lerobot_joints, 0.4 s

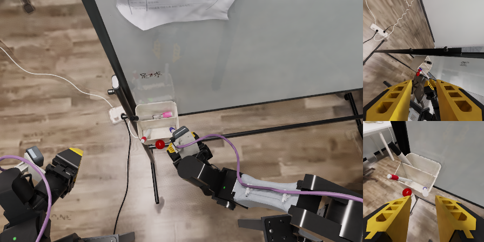R joints 61 98 39 22 30 16, 271 4 1010, 78 35 -52, 46 -89 8, 40. L joints 16 38 29 -33 38 -52, 234 268 1109, 73 -44 -53, 37 -40 84, 40. Camera 61 23 1914, 29 -3 -96, -11 -99 0
{"right_j1.pos": 60.9, "right_j2.pos": 97.9, "right_j3.pos": 38.8, "right_j4.pos": 22.0, "right_j5.pos": 30.1, "right_j6.pos": 15.6, "right_grip.pos": 43, "left_j1.pos": 15.8, "left_j2.pos": 38.3, "left_j3.pos": 29.5, "left_j4.pos": -33.4, "left_j5.pos": 38.3, "left_j6.pos": -52.4, "left_grip.pos": 43}

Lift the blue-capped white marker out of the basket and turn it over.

{"right_j1.pos": 58.8, "right_j2.pos": 102.2, "right_j3.pos": 39.8, "right_j4.pos": 26.4, "right_j5.pos": 28.8, "right_j6.pos": 13.6, "right_grip.pos": 43, "left_j1.pos": 15.8, "left_j2.pos": 38.3, "left_j3.pos": 29.5, "left_j4.pos": -33.4, "left_j5.pos": 38.3, "left_j6.pos": -52.4, "left_grip.pos": 43}
